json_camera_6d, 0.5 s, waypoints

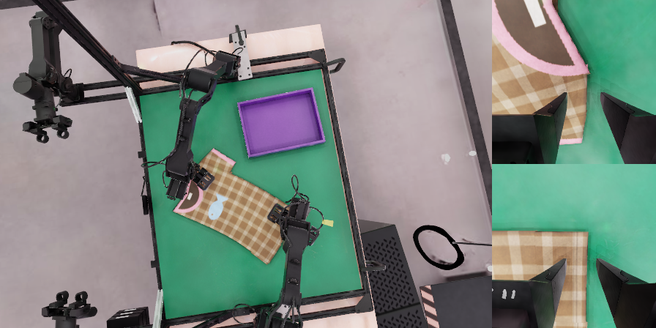R 170 207 1168, 14 -2 99, 85 52 -10, 36. L -191 20 1196, 2 8 100, -78 -63 7, 41. Camera 1214, -1 -12 -99
{"right": {"position": [0.170, 0.207, 1.168], "rotation": [0.516, -0.852, -0.091, 0.846, 0.523, -0.104], "gripper": 0.036}, "left": {"position": [-0.191, 0.020, 1.196], "rotation": [-0.629, 0.775, -0.050, -0.777, -0.626, 0.068], "gripper": 0.041}}

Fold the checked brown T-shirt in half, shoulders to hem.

{"right": {"position": [0.171, 0.207, 1.178], "rotation": [0.515, -0.852, -0.092, 0.846, 0.523, -0.101], "gripper": 0.036}, "left": {"position": [-0.191, 0.022, 1.207], "rotation": [-0.622, 0.782, -0.051, -0.783, -0.619, 0.067], "gripper": 0.040}}
